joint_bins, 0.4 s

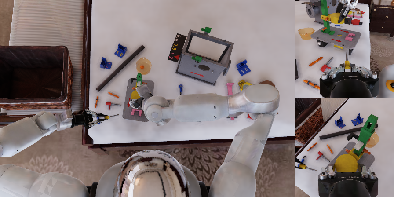R joints 14 60 -75 114 117 -20 60, 431 44 125, 44 27 -86, 53 -85 0, 64. L joints -7 -17 93 -94 -50 -23 27, 350 198 46, 22 -78 -58, -96 -28 3, 15. Camera 51 11 1278, 31 -1 -95, 0 -100 1

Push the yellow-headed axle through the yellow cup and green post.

128 128 128 128 128 128 128 58 114 118 94 143 107 151 191 0
